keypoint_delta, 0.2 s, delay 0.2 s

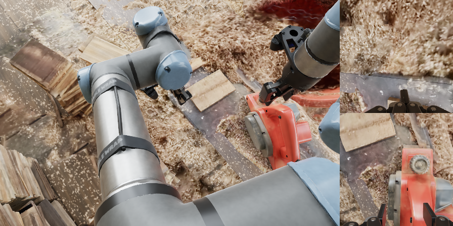R 280 628 288, -5 100 -3, 96 6 28, 53. L 35 745 334, 27 94 -20, -55 32 77, 0. Camera 811, 0 93 37, 100 0 0

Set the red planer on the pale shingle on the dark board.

R534494459515505511507497505 L500500500
